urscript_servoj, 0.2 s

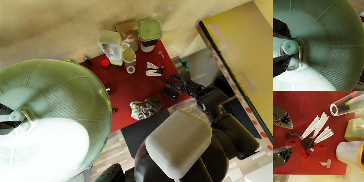R joints 25 -18 -11 -152 -15 76 15, 360 -245 66, 66 21 -72, 29 -96 0, 44. L joints -10 144 6 -91 52 25 -99, 354 420 547, 1 -3 -100, -95 -31 0, 37. Camera 207 68 958, 18 -8 -98, -40 -92 0
servoj([0.4311, -0.3214, -0.1945, -2.6496, -0.2566, 1.3301, 0.2538]) # right
rq_move(135) # right
servoj([-0.1746, 2.5175, 0.1089, -1.5859, 0.9101, 0.4370, -1.7194]) # left
rq_move(152) # left

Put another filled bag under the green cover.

servoj([0.4278, -0.3236, -0.1723, -2.6078, -0.2488, 1.2897, 0.2441]) # right
rq_move(134) # right
rq_move(255) # left
